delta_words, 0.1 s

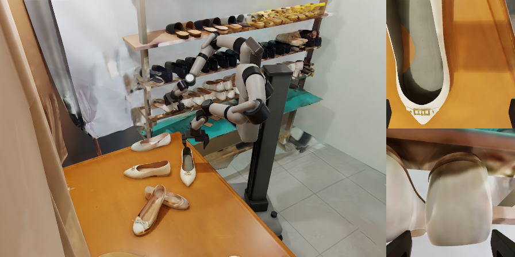R -149 914 1636, -34 82 46, -79 1 -61, 60. L 10 917 1165, -1 100 -1, 100 1 9, 89. Camera 1191, 0 56 83, 100 0 0

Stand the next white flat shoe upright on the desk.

R left 10 down 14 away 3 ccw 2 tipleft 1 close 1 L close 1
